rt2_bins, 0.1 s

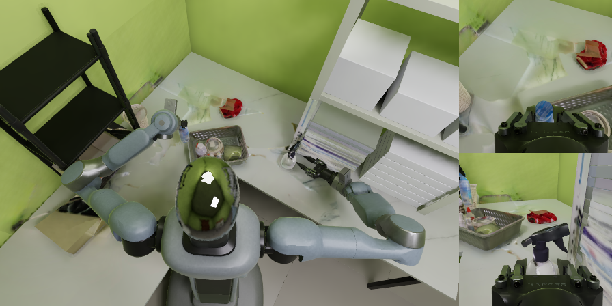R 459 -384 123, 66 67 -34, 71 -70 0, 49. L 559 191 231, 57 -3 -82, -5 -100 1, 26. Camera -179 -41 1287, 49 0 -87, 5 -100 2

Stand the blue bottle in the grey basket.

0 128 128 128 128 128 128 136 132 116 128 128 128 126 255
